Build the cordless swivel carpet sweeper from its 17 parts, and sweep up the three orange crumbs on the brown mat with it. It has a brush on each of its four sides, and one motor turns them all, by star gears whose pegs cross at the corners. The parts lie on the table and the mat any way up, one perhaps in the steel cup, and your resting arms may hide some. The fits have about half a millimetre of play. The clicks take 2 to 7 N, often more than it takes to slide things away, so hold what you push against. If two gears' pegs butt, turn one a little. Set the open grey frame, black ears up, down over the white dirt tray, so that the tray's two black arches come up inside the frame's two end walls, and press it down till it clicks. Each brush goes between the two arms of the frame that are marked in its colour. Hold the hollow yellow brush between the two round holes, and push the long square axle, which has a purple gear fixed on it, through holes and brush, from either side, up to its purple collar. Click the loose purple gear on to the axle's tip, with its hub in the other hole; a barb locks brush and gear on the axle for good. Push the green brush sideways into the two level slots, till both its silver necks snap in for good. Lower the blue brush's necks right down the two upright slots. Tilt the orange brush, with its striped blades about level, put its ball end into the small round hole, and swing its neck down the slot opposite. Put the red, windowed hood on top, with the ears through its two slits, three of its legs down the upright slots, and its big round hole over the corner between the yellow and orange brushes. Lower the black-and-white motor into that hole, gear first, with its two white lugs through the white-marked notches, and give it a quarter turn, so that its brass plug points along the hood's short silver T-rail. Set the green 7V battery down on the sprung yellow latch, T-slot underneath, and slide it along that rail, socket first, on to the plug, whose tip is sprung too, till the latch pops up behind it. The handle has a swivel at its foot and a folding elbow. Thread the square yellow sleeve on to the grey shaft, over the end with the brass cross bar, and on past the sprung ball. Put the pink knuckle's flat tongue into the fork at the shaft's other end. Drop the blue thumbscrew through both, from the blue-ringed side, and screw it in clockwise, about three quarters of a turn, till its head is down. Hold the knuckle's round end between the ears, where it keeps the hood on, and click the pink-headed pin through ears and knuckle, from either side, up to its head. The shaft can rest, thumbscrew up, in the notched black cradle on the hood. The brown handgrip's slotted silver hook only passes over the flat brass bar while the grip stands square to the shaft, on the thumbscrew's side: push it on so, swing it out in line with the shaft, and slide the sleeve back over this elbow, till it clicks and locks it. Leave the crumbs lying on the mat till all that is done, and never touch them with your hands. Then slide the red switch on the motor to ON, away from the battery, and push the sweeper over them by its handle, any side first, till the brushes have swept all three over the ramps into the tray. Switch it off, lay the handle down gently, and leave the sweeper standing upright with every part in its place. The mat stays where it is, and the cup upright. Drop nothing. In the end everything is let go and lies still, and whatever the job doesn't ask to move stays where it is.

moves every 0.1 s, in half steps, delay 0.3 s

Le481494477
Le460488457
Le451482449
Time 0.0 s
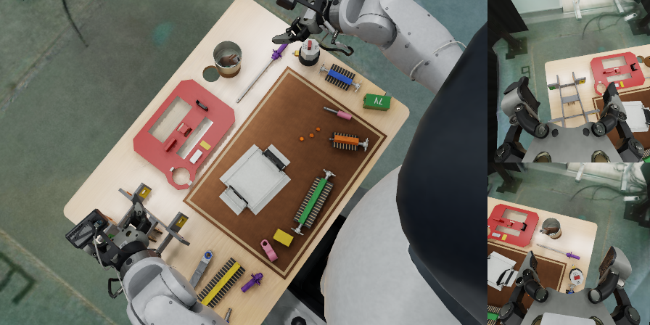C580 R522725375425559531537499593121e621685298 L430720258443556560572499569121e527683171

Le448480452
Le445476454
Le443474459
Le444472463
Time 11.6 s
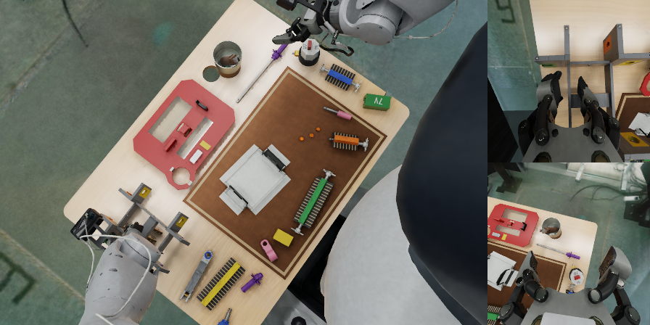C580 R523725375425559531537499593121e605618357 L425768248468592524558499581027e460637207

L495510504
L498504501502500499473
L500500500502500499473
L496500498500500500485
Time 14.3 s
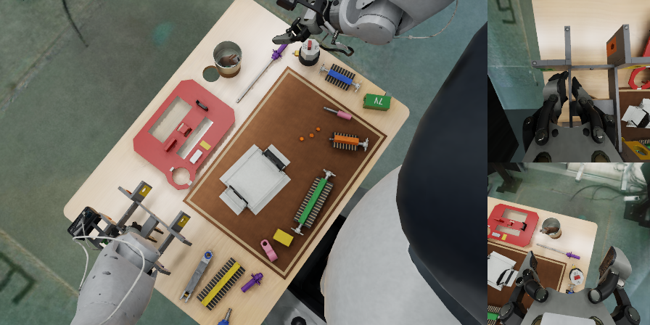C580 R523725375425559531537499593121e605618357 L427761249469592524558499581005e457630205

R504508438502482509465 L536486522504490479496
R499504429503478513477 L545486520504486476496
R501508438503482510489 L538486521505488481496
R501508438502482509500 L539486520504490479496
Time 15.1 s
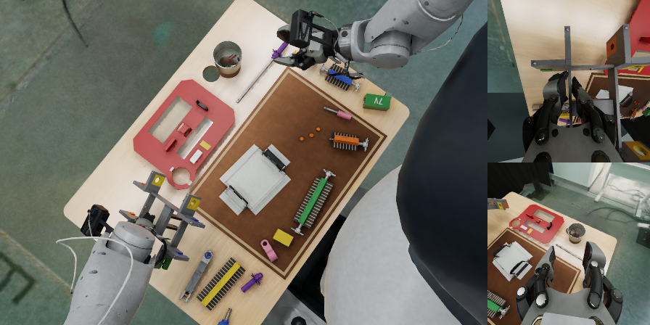C580 R520723353410543512512498599054e602624357 L443758253492597523541482589005e456627203

R499506442502482509500 L538488521504488479496
R499506439503482510500 L538488518505488481496
R496502431504478515500 L547488516504486476496
R496504438503480510500 L542490517502490477496
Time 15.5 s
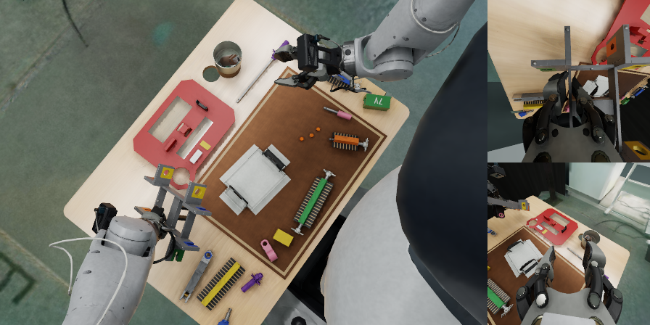C580 R519724341406535499498496600054e598628356 L451755257506597525530474592005e456627202

R498504440503482510500 L544488519502490477496
R496500431504478515500 L548486521504486476496
R496504438503480510500 L542488517504488479496
R496504441503482510500 L543490514502488477496
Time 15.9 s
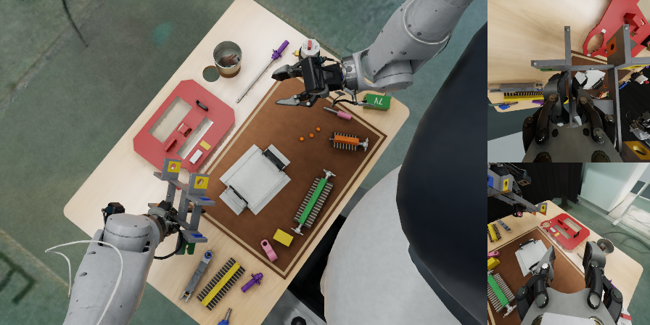C580 R518723329404526487484492598054e594632355 L460753260518594528518469593005e456628200

R496500431504478515500 L548488518503486475496
R498504437502480512500 L539490517502490480496
R496504438503482510500 L541488518504490479496
R496500431504478515500 L548486521505486475496
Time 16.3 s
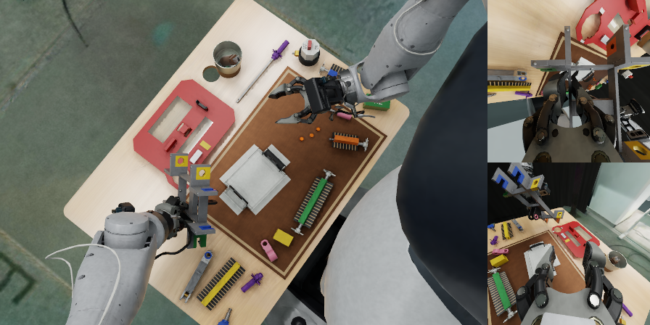C580 R517723319405519476473487596054e589637354 L467751263528591531506466594005e456629199

R496500438502480512500 L542488517504488479496
R496502438503482510500 L544488516502488477496
R496500431504478515500 L550484521503486475496
R496500438503480513500 L541490516504490479496
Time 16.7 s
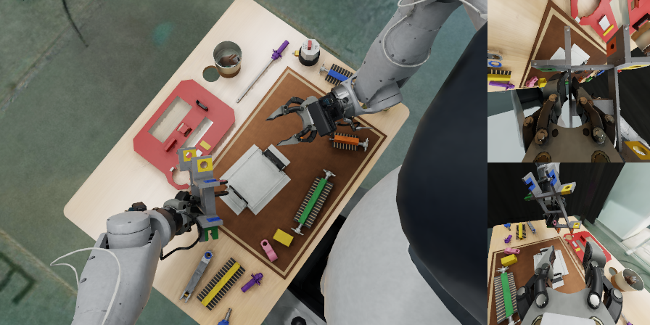C580 R517723305409510460459481589054e583642351 L477748267540584537490464593005e456632198

R497502471502492506500e501514494 L546486519504488476496
R501502492e513508500 L556482524504482471496
L560482523503484469496
L552486517504488473496
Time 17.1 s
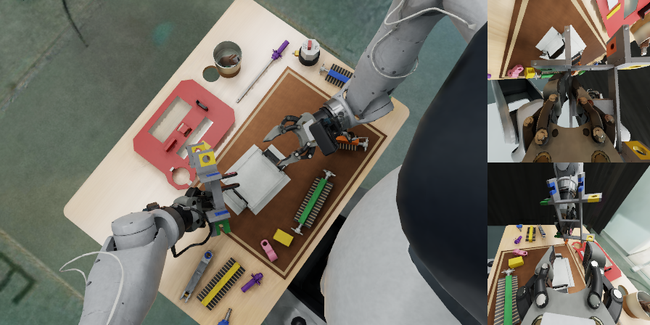C580 R516723294414503449450475583054e578646348 L486745270549576542477465591005e457635197

L542488517504490479496
L524492511503494487496
L522492511501494489496
L522492511503494487496
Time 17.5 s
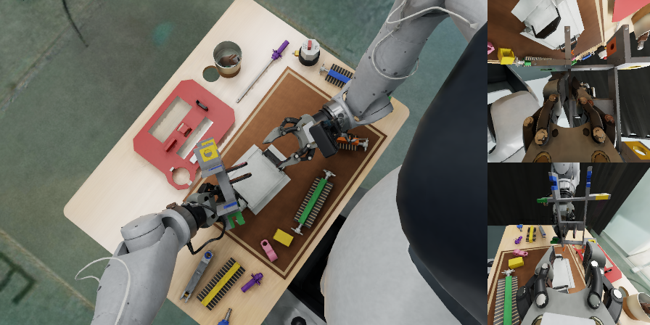C580 R516723293414503449450475583054e579647348 L496742274558565549461469587005e458639196

L523492510503494487496
Re513502503 L520494509502496490496
Re515502503 L518492509502496493496
L518492509502496493496
